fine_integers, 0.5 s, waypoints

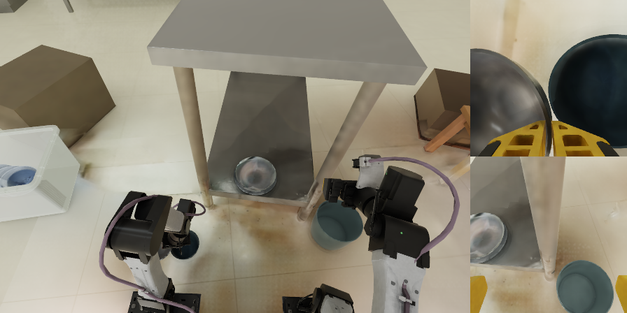R 272 -279 491, 82 -1 -57, -1 -100 0, 94. L 222 266 117, 9 36 -93, 24 -91 -33, 3. Camera -75 19 1036, 62 2 -79, 3 -100 0
27175,-27929,49121,27815,-180,14579,9400,22176,26602,11716,-27638,-3217,-1842,310

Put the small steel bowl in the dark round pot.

27181,-27917,49141,27811,-174,14593,9400,25494,19717,11935,-27114,-4190,-2569,0
